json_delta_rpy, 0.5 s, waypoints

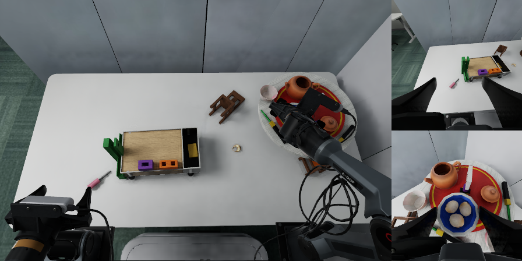R 346 -307 183, 54 -40 -74, -60 -80 0, 92. L 107 303 266, 84 -2 -54, -5 -100 -4, 100. Camera 2 12 837, 41 -2 -91, -1 -100 1

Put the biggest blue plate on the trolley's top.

{"right": {"position": {"x": -6.4, "y": 23.4, "z": 33.3}, "rotation": {"roll": 1.0, "pitch": 0.5, "yaw": 2.6}, "grip": 0.88}, "left": {"position": {"x": 0.0, "y": -0.1, "z": 0.0}}}
